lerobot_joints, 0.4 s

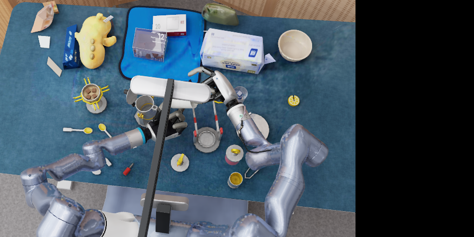R joints 67 -80 -5 -90 -54 68 51, 458 -34 237, -13 99 5, 99 12 9, 69, tips -20 84 132, -30 146 139, -27 82 75, -44 82 67, -61 88 57. L joints -26 -110 -43 -72 -6 -22 -42, 433 11 156, 92 -7 39, 23 -69 -68, 57, tips 37 85 123, 57 139 136, 54 83 87, 90 89 99, 80 91 59. Camera -82 -48 1505, 32 3 -95, 11 -99 0
{"right_j1.pos": 67.3, "right_j2.pos": -79.6, "right_j3.pos": -5.3, "right_j4.pos": -90.4, "right_j5.pos": -54.5, "right_j6.pos": 67.7, "right_j7.pos": 51.1, "right_grip.pos": 65, "right_thumb_x.pos": -19.8, "right_thumb_y.pos": 84.4, "right_thumb_z.pos": 131.7, "right_index_x.pos": -30.2, "right_index_y.pos": 146.2, "right_index_z.pos": 138.9, "right_middle_x.pos": -27.0, "right_middle_y.pos": 81.7, "right_middle_z.pos": 74.5, "right_ring_x.pos": -44.1, "right_ring_y.pos": 82.4, "right_ring_z.pos": 67.5, "right_little_x.pos": -60.5, "right_little_y.pos": 87.9, "right_little_z.pos": 56.7, "left_j1.pos": -25.7, "left_j2.pos": -110.0, "left_j3.pos": -43.3, "left_j4.pos": -72.1, "left_j5.pos": -5.8, "left_j6.pos": -21.6, "left_j7.pos": -41.8, "left_grip.pos": 55, "left_thumb_x.pos": 37.0, "left_thumb_y.pos": 85.5, "left_thumb_z.pos": 123.4, "left_index_x.pos": 57.2, "left_index_y.pos": 138.5, "left_index_z.pos": 136.4, "left_middle_x.pos": 54.2, "left_middle_y.pos": 82.8, "left_middle_z.pos": 86.7, "left_ring_x.pos": 90.1, "left_ring_y.pos": 89.1, "left_ring_z.pos": 99.4, "left_little_x.pos": 80.3, "left_little_y.pos": 90.8, "left_little_z.pos": 58.9}

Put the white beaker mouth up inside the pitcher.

{"right_j1.pos": 65.8, "right_j2.pos": -82.2, "right_j3.pos": -6.1, "right_j4.pos": -85.1, "right_j5.pos": -58.9, "right_j6.pos": 67.9, "right_j7.pos": 55.0, "right_grip.pos": 72, "right_thumb_x.pos": -19.8, "right_thumb_y.pos": 84.5, "right_thumb_z.pos": 131.7, "right_index_x.pos": -30.2, "right_index_y.pos": 146.1, "right_index_z.pos": 138.9, "right_middle_x.pos": -27.0, "right_middle_y.pos": 81.7, "right_middle_z.pos": 74.5, "right_ring_x.pos": -44.1, "right_ring_y.pos": 82.4, "right_ring_z.pos": 67.5, "right_little_x.pos": -60.5, "right_little_y.pos": 87.9, "right_little_z.pos": 56.7, "left_j1.pos": -25.7, "left_j2.pos": -110.9, "left_j3.pos": -43.8, "left_j4.pos": -72.7, "left_j5.pos": -8.8, "left_j6.pos": -20.6, "left_j7.pos": -45.7, "left_grip.pos": 11, "left_thumb_x.pos": 37.1, "left_thumb_y.pos": 85.3, "left_thumb_z.pos": 123.5, "left_index_x.pos": 57.2, "left_index_y.pos": 138.4, "left_index_z.pos": 136.4, "left_middle_x.pos": 54.2, "left_middle_y.pos": 82.8, "left_middle_z.pos": 86.7, "left_ring_x.pos": 90.1, "left_ring_y.pos": 89.1, "left_ring_z.pos": 99.4, "left_little_x.pos": 80.3, "left_little_y.pos": 90.8, "left_little_z.pos": 58.9}
